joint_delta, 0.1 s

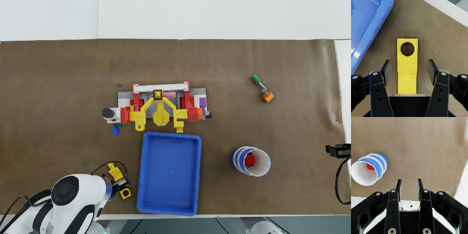R joints 0 -24 -6 -121 -3 98 -8, 430 -454 307, 0 0 -100, 8 -100 0, 31. L joints -42 -26 11 -162 -10 128 130, 254 236 39, -24 -12 -96, -48 88 0, 62. Camera 459 2 858, 12 0 -99, -1 -100 0

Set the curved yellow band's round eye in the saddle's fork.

R500500500500500500500501 L488526499490489538509501
